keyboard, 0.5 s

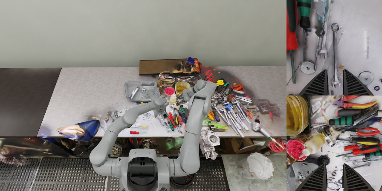R 298 1212 709, -34 92 17, 4 19 -98, 36. L 114 1392 651, -7 99 12, -87 0 -48, 34. Camera 1429, -1 84 53, 100 2 0

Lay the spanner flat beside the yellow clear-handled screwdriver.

L> a2 f12
